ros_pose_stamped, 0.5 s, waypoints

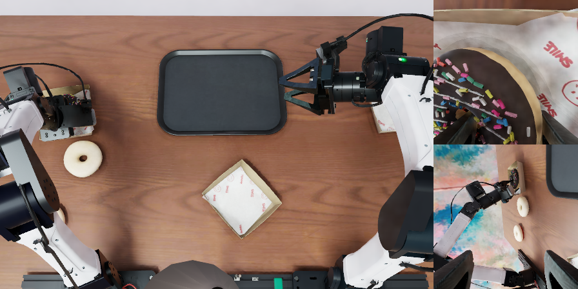R 372 -126 250, 17 92 -34, -7 -33 -94, 55. L 404 406 29, 37 4 -93, -91 -15 -38, 44. Camera 2 21 890, 36 -1 -93, 0 -100 1
right_pose: {position: {x: 0.3719, y: -0.1256, z: 0.2499}, orientation: {x: -0.815, y: 0.080, z: -0.048, w: 0.572}}
right_gripper: {position: 0.0551}
left_pose: {position: {x: 0.4036, y: 0.4062, z: 0.0294}, orientation: {x: -0.748, y: 0.636, z: -0.132, w: 0.139}}
left_gripper: {position: 0.0437}

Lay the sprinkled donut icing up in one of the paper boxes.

right_pose: {position: {x: 0.3718, y: -0.1256, z: 0.2498}, orientation: {x: -0.815, y: 0.080, z: -0.048, w: 0.572}}
right_gripper: {position: 0.0552}
left_pose: {position: {x: 0.4011, y: 0.4027, z: 0.0237}, orientation: {x: -0.750, y: 0.636, z: -0.130, w: 0.128}}
left_gripper: {position: 0.0587}
